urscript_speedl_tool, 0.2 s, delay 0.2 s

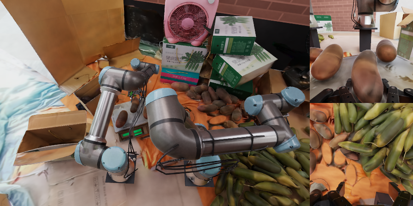R 525 795 356, 0 100 0, 14 0 -99, 84. L -130 1097 719, -4 34 -94, -100 0 5, 59. Camera 1211, 2 84 54, 100 -2 0

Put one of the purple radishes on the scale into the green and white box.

speedl(in_tool([0.003, 0.085, 0.017, 0.00, 0.00, 0.12]), a=5) # right
rq_move(8) # right
speedl(in_tool([0.089, 0.000, -0.029, 0.00, 0.00, 0.00]), a=5) # left
rq_move(202) # left
